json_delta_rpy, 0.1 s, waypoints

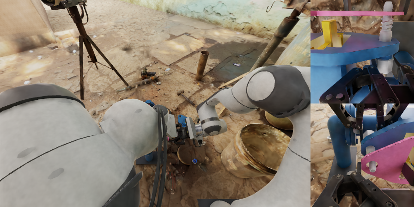R 406 -97 168, -1 92 -40, 100 2 2, 70. L 387 -14 172, 6 4 -100, -100 -4 -6, 29. Camera 60 -12 919, 64 1 -76, 1 -100 -1

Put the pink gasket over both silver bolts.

{"right": {"position": {"x": 0.2, "y": 8.9, "z": -0.5}, "rotation": {"roll": 0.0, "pitch": -0.2, "yaw": 0.3}, "grip": 0.34}, "left": {"position": {"x": 0.6, "y": -2.5, "z": 2.4}, "rotation": {"roll": -0.2, "pitch": 0.0, "yaw": 0.6}, "grip": 0.00}}
